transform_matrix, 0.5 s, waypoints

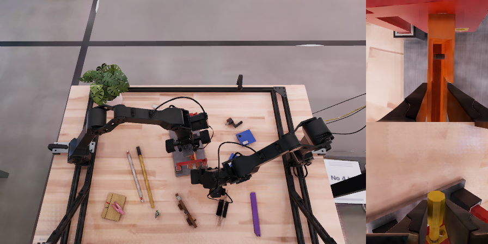R -82 -45 52, 14 58 -80, -16 81 56, 12. L 23 -17 74, -21 -27 -94, -17 96 -24, 14. Camera -303 8 1029, 43 1 -90, 1 -100 -1
right matrix: -0.977 -0.159 0.141 -0.082 -0.050 0.814 0.578 -0.045 -0.207 0.558 -0.804 0.052; gripper: 0.012
left matrix: -0.962 -0.171 -0.212 0.023 -0.109 0.955 -0.274 -0.017 0.249 -0.241 -0.938 0.074; gripper: 0.014

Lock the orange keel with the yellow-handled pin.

right matrix: -0.977 -0.158 0.146 -0.073 -0.045 0.813 0.580 -0.043 -0.210 0.560 -0.801 0.052; gripper: 0.000
left matrix: -0.963 -0.170 -0.211 0.023 -0.108 0.956 -0.274 -0.017 0.248 -0.240 -0.938 0.074; gripper: 0.000
